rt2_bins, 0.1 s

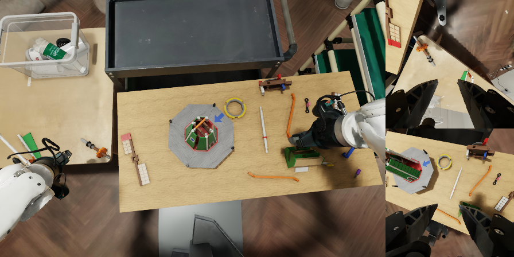R 422 -293 225, 11 23 -97, 33 -93 -18, 45. L 388 446 168, 31 31 -90, -65 76 4, 39. Camera 308 22 861, 24 -1 -97, -4 -100 0

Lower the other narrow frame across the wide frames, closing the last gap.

0 128 128 128 128 128 128 102 130 139 126 128 128 128 118
